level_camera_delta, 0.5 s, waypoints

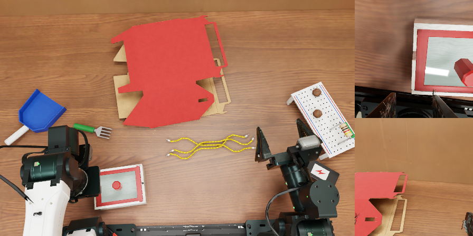R 247 696 219, -22 0 98, 98 3 22, 95. L -230 791 89, 1 100 -2, 99 0 14, 34. Camera 910, 0 94 33, 100 0 0

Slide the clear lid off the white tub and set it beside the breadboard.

L501557502499502500499
